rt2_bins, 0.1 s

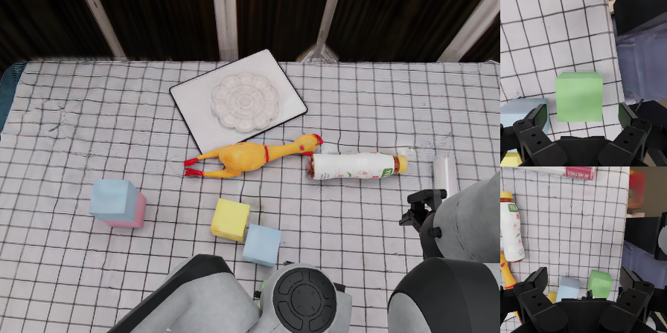R 332 -238 327, 1 0 -100, -100 -4 -1, 85. L 264 -70 118, 0 -1 -100, -98 21 -1, 85. Camera 250 -5 857, 36 0 -93, 3 -100 1

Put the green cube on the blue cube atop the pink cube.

0 128 128 128 128 128 128 0 128 128 128 128 128 128 0
